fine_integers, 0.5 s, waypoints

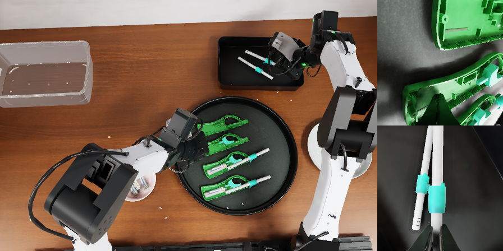R 546 -271 58, 34 38 -86, 83 -55 9, 8. L 290 -30 19, 18 -58 -80, 25 -76 60, 0. Camera 21 28 897, 37 -1 -93, -4 -100 0
54593,-27128,5838,-25118,-13956,-7514,771,28972,-2980,1922,24657,3907,1155,0

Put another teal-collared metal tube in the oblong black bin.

55554,-27913,2680,-25544,-11980,-7137,240,28895,-2772,1616,24822,4038,1176,0
